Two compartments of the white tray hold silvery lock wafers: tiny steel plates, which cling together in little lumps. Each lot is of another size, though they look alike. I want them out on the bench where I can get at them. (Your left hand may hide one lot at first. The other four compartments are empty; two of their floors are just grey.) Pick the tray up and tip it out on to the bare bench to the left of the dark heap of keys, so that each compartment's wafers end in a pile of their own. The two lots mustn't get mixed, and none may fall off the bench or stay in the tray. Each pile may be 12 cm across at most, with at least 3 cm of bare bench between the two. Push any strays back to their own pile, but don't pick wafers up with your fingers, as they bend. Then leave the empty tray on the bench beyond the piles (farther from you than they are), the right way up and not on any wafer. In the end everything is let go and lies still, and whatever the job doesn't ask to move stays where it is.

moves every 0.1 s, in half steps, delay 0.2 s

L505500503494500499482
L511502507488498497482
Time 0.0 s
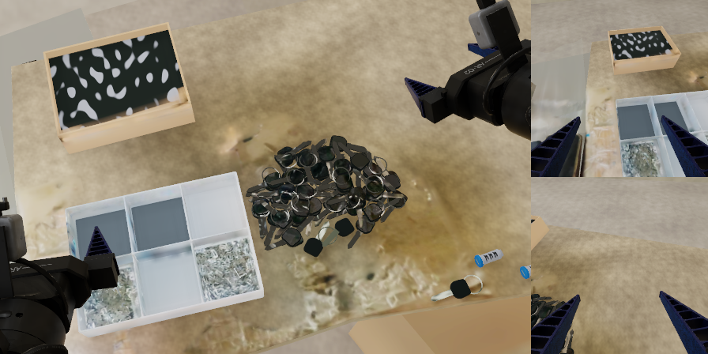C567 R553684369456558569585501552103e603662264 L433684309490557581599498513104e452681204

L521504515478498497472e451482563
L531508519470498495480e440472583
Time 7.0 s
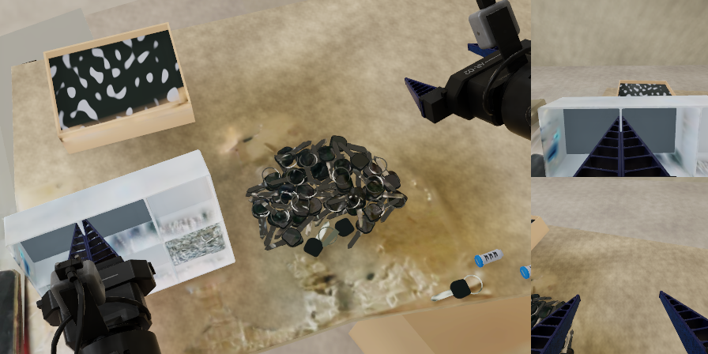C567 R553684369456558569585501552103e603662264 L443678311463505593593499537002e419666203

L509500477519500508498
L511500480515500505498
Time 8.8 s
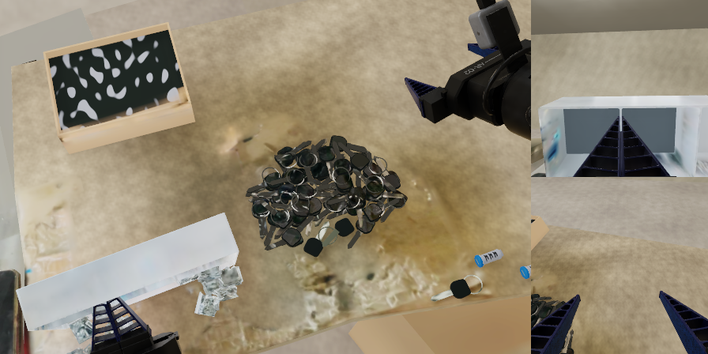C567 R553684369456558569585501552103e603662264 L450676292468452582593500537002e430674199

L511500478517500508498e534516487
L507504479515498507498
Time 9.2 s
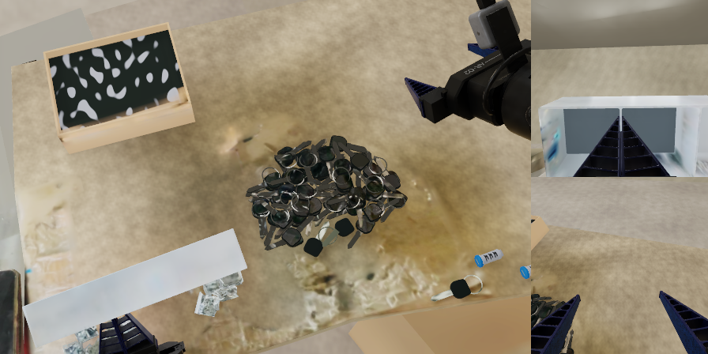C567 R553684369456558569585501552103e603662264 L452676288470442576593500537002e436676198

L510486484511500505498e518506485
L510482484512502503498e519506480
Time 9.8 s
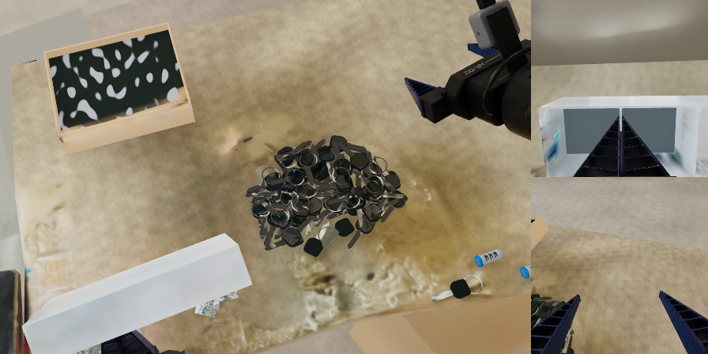C567 R553684369456558569585501552103e603662264 L453672283473432569593501537002e440678197

L510484484509500504498e520506482
L502494490
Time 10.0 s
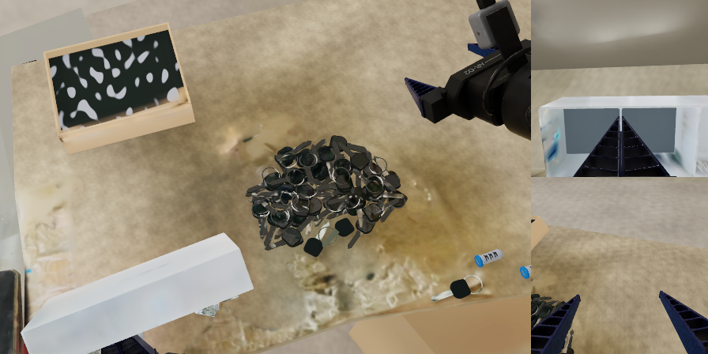C567 R553684369456558569585501552103e603662264 L454670282475429566593501536002e441678196

L503498497
L503500497
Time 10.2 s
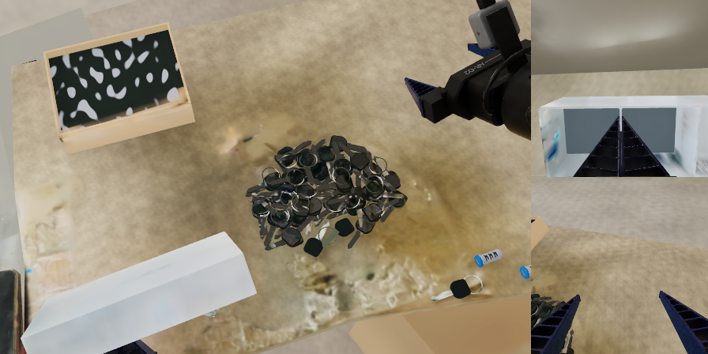C567 R553684369456558569585501552103e603662264 L454670281475428565593501537002e442678195

L503500497
L503500497
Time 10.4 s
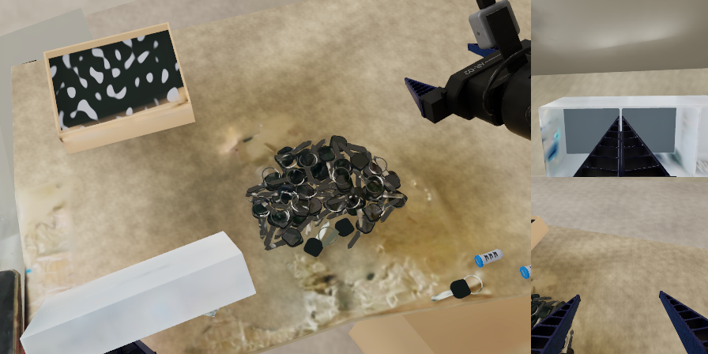C567 R553684369456558569585501552103e603662264 L454670281475428565593501537002e442678194

L505500497
L503500497
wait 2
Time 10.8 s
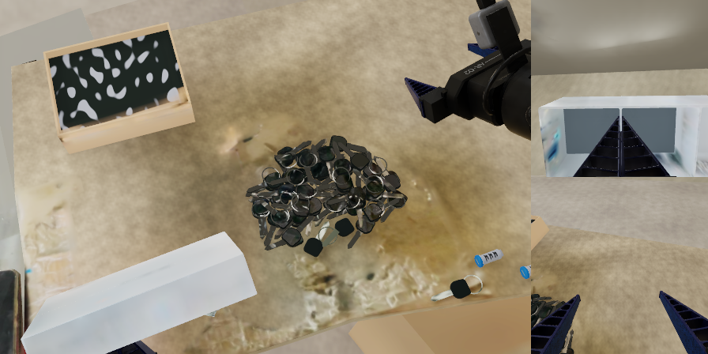C567 R553684369456558569585501552103e603662264 L455670281475428565593501537002e442678194

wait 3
L495496511491500496498
L490490525483500492498
L485482538474500488498
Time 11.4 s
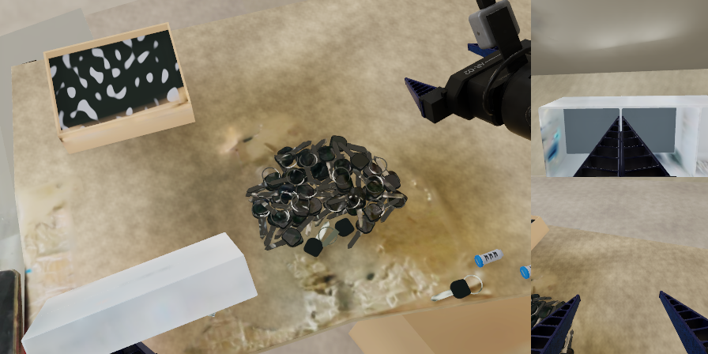C567 R553684369456558569585501552103e603662264 L455670282474430567593501537002e441678193

L481478547466500486498
L479478549467502484498
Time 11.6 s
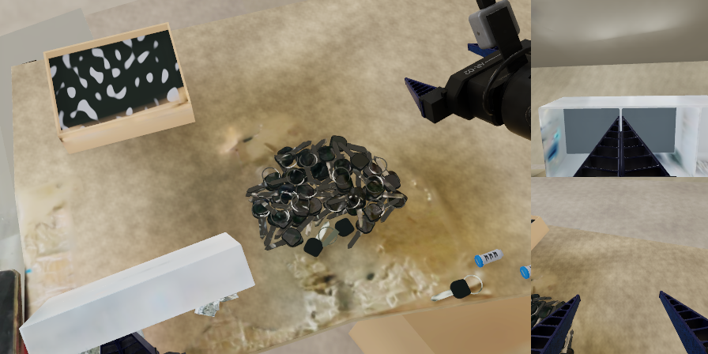C567 R553684369456558569585501552103e603662264 L453669286472438573593501537002e438676190

L478480551467502484498
L480488555466500486498
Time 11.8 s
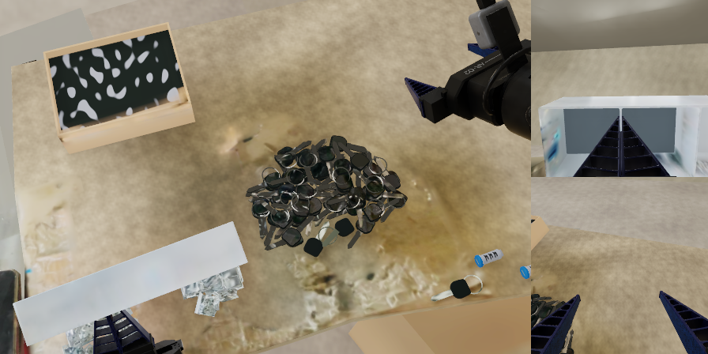C567 R553684369456558569585501552103e603662264 L451668291469450581593501536002e436675187

L480490555468500487498
L480494555466502486499
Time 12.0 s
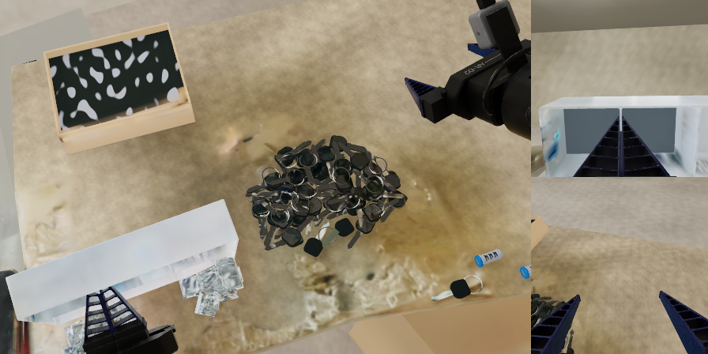C567 R553684369456558569585501552103e603662264 L449667297467463587593502536002e434674186

L480492555469502485498
L480490555469500485499
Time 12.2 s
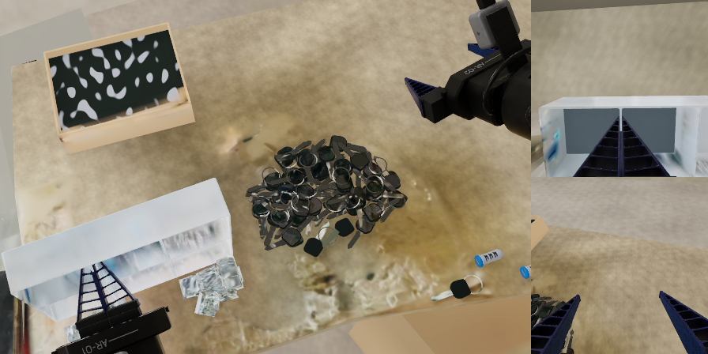C567 R553684369456558569585501552103e603662264 L446669303465478591593502536002e434673186

L481488559469502485498
L483488558471502485499
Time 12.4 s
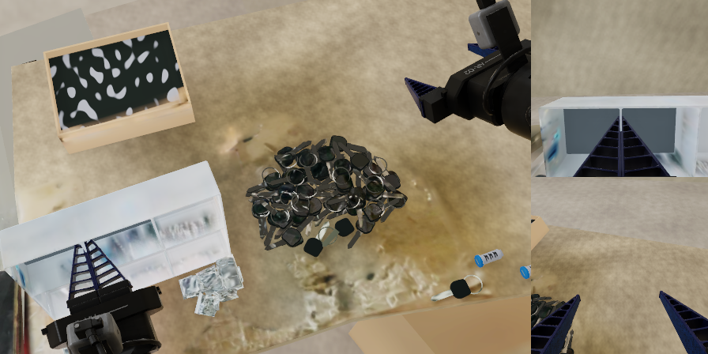C567 R553684369456558569585501552103e603662264 L444670310464496593593502536002e433674189

L481492557470500487499
L483498558470502487499
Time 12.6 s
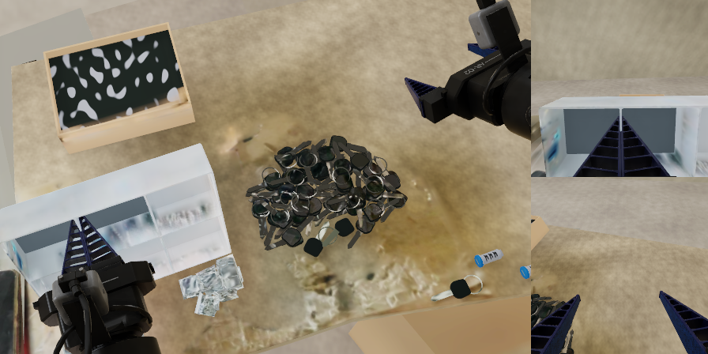C567 R553684369456558569585501552103e603662264 L442671314464507593593502536002e432674195

L483500556470502487499
L480506553468500487499e496486589
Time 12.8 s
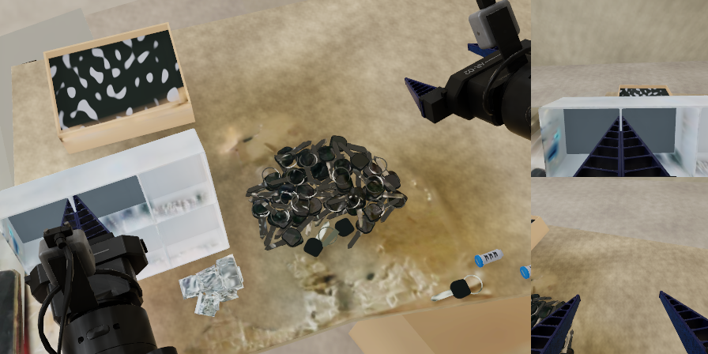C567 R553684369456558569585501552103e603662264 L440672319466521592594501535002e430673203

L480510553468500487499e503482589
L483516549468500487499
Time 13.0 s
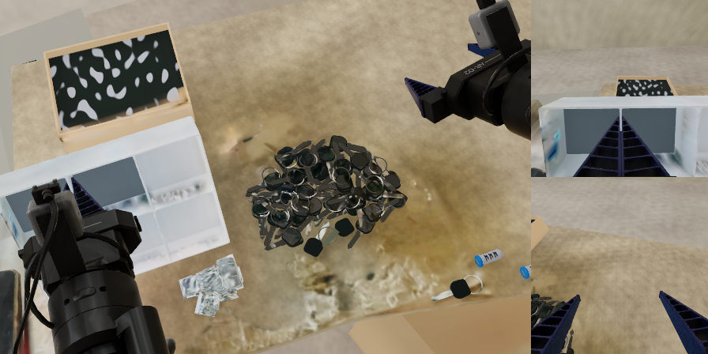C567 R553684369456558569585501552103e603662264 L438674324467534588594502534002e429672212

L484520546468500489498
L487524542468500487498
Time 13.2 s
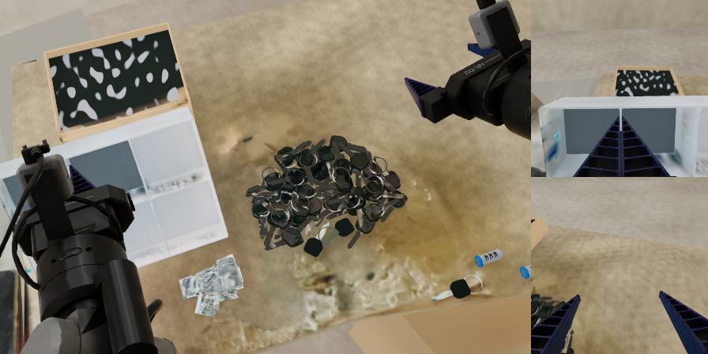C567 R553684369456558569585501552103e603662264 L437677329469547583594501534002e430670221

L487526540468500487499
L486534536466500486498
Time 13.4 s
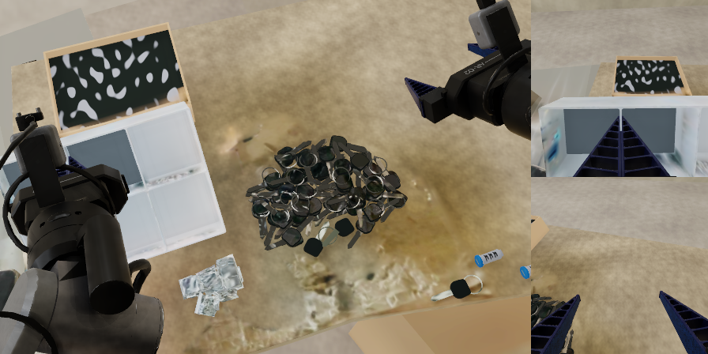C567 R553684369456558569585501552103e603662264 L435682334473561574594501534002e430665231

L489538532466500486499
L490548525466500486498
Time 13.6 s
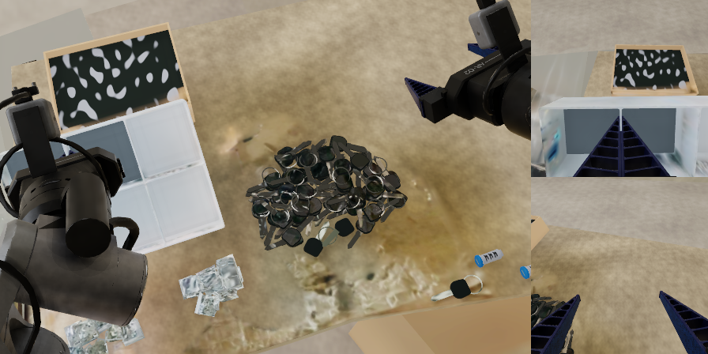C567 R553684369456558569585501552103e603662264 L434685336475569568594501534002e430662236

L495556521464500486498
L497562516464500486498
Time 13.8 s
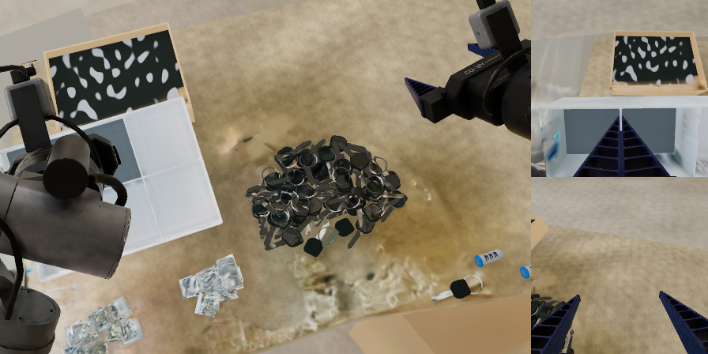C567 R553684369456558569585501552103e603662264 L433692339480580556594501533002e432657244

L497558512466500486498
L498536508479498491498
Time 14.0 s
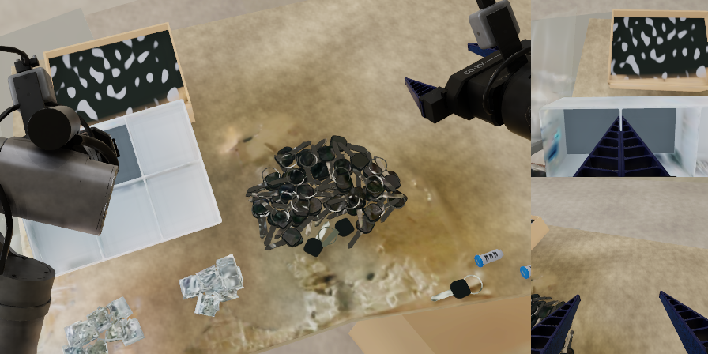C567 R553684369456558569585501552103e603662264 L433697340483586547594501533002e434654248

L501528504483500492498
L505534503479502491498
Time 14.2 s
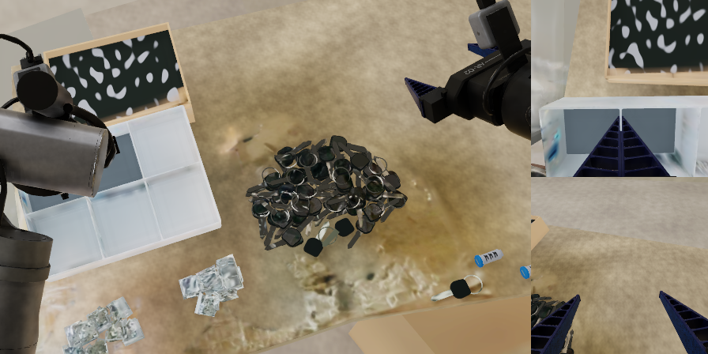C567 R553684369456558569585501552103e603662264 L432702340485591539594501534002e436650252

L503532503479500491498
L505518503489500493498
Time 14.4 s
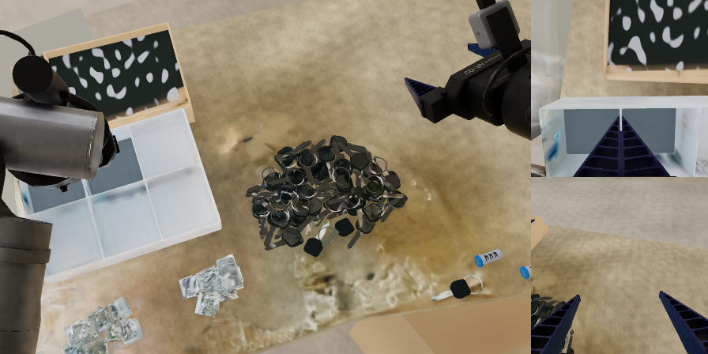C567 R553684369456558569585501552103e603662264 L433706340488594532594501533002e438646256

L503514503
L503514505
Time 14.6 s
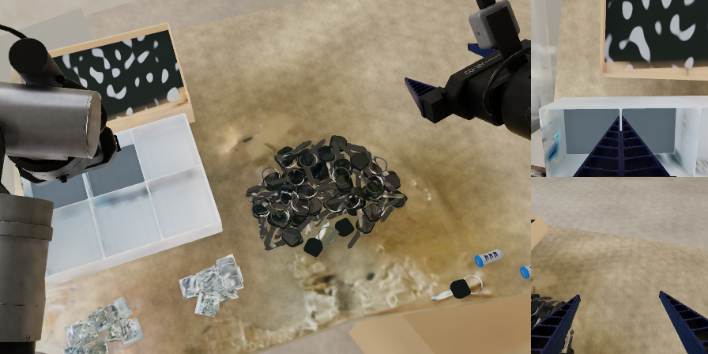C567 R553684369456558569585501552103e603662264 L433708339490596527594501533002e440644258

L503514503
L503514503
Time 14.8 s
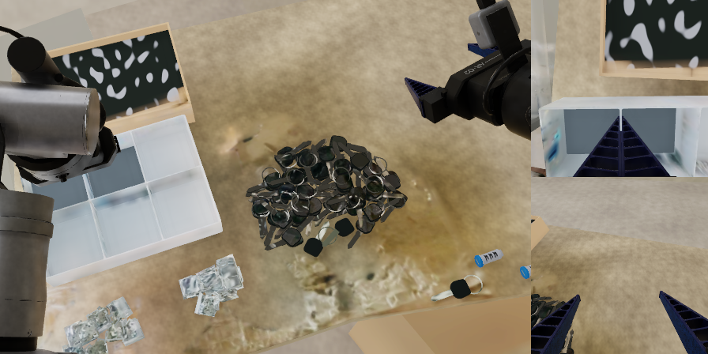C567 R553684369456558569585501552103e603662264 L433709340490596527594500533002e441643259

L503512503
L503510505
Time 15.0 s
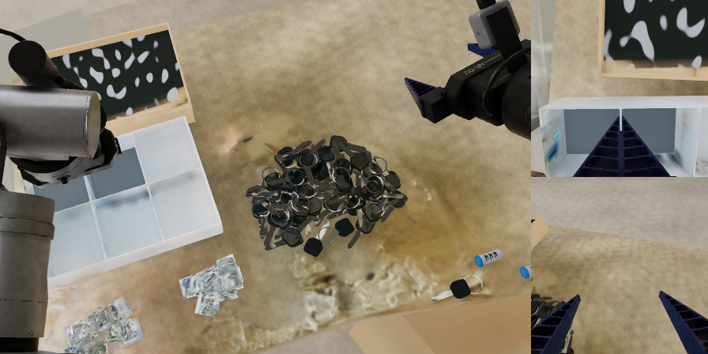C567 R553684369456558569585501552103e603662264 L433711340490596527594500534002e441644259

L503510505
L503510503
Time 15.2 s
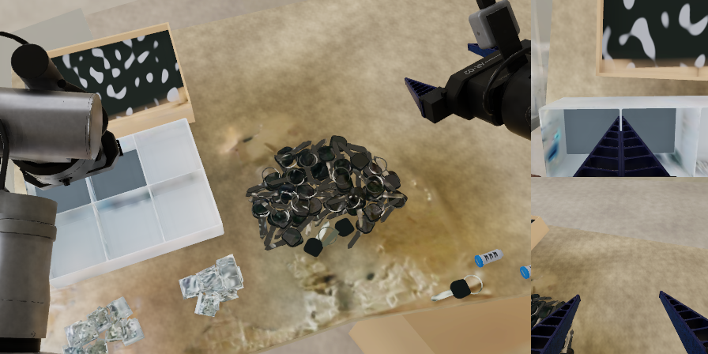C567 R553684369456558569585501552103e603662264 L433712340490596527594500534002e441644259

L503506505
L502504502500500500514e497492503
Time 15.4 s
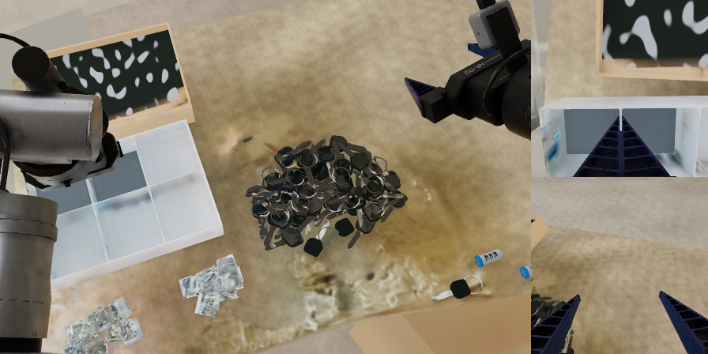C567 R553684369456558569585501552103e603662264 L433713340491596527594500534002e441644259

L502502500500500500511
L500500502500500500507
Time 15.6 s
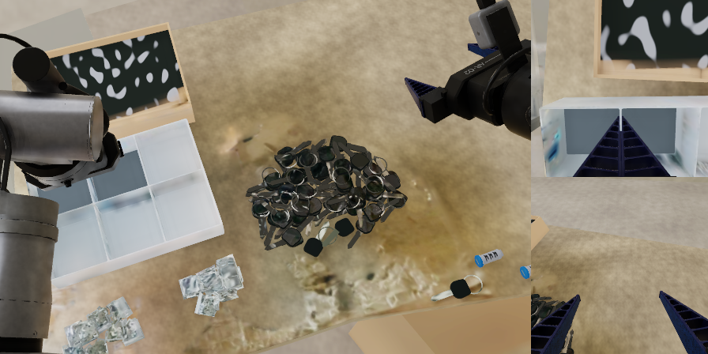C567 R553684369456558569585501552103e603662264 L433713340491596526594500534008e441643259

L499498504
L501498504
